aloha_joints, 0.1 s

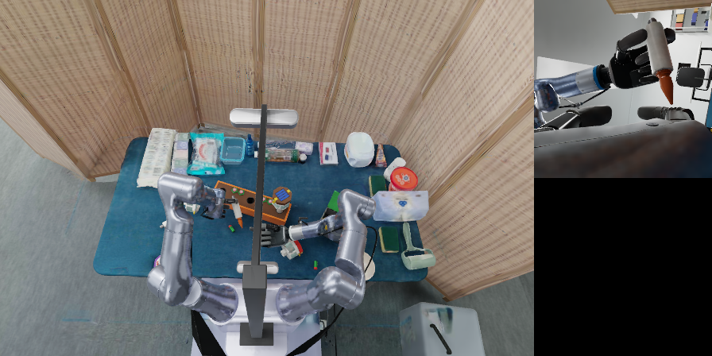R joints 75 -82 -17 -86 -112 46 -183, 294 23 165, 27 85 45, 13 43 -90, 28, tips -11 100 117, -23 130 134, -28 82 85, -45 82 78, -63 85 73. L joints -119 -61 25 -107 -97 20 0, 400 103 166, 49 -75 -44, 27 61 -74, 26, tips -5 93 119, 14 121 147, 16 84 79, 34 89 74, 51 88 66. Camera -188 -7 1331, 52 -1 -85, 2 -100 3
[-2.080, -1.071, 0.442, -1.869, -1.698, 0.352, 0.007, 0.25, -0.005, 0.093, 0.119, 0.014, 0.121, 0.147, 0.016, 0.084, 0.079, 0.034, 0.089, 0.074, 0.051, 0.088, 0.066, 1.301, -1.436, -0.288, -1.497, -1.955, 0.810, -3.201, 0.26, -0.011, 0.100, 0.117, -0.023, 0.130, 0.134, -0.028, 0.082, 0.085, -0.045, 0.082, 0.078, -0.063, 0.085, 0.073]

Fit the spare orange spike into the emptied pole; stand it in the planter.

[-2.031, -1.071, 0.482, -1.916, -1.146, 0.322, -0.441, 0.00, -0.005, 0.092, 0.119, 0.014, 0.121, 0.147, 0.016, 0.084, 0.079, 0.034, 0.089, 0.074, 0.051, 0.088, 0.066, 1.291, -1.333, -0.254, -1.655, -1.910, 0.774, -3.284, 0.30, -0.011, 0.100, 0.116, -0.023, 0.130, 0.134, -0.028, 0.082, 0.085, -0.045, 0.082, 0.078, -0.063, 0.085, 0.073]
